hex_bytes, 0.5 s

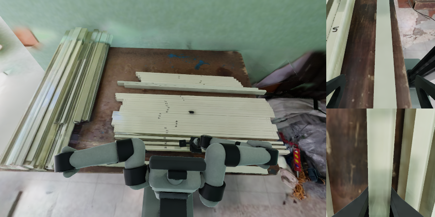R 197 1136 390, -16 99 0, 3 0 100, 18. L -101 1086 307, 81 58 -5, -6 0 -100, 90. Camera 1185, 0 85 53, 100 0 0

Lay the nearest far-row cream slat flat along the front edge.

7E681B8D68068017FAFFF80080080080080080000C
